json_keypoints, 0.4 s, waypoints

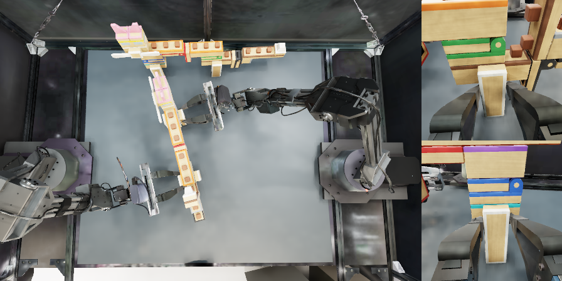R 168 69 79, -26 97 1, 97 26 0, 31. L -32 80 64, 25 -95 -18, -97 -26 -1, 31. Camera 0 0 850, 11 -2 -99, 0 -100 2
{"right": {"points": [199.0, -46.3, 78.1, 143.2, 62.9, 79.2, 192.0, 76.1, 79.2]}, "left": {"points": [-62.8, 194.5, 85.2, -57.2, 73.8, 64.0, -7.7, 86.9, 64.4]}}

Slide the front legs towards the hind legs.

{"right": {"points": [182.5, -50.3, 80.3, 140.1, 62.4, 80.4, 159.3, 67.9, 80.4]}, "left": {"points": [-47.3, 197.6, 86.1, -24.8, 81.2, 65.1, -5.5, 86.6, 65.3]}}
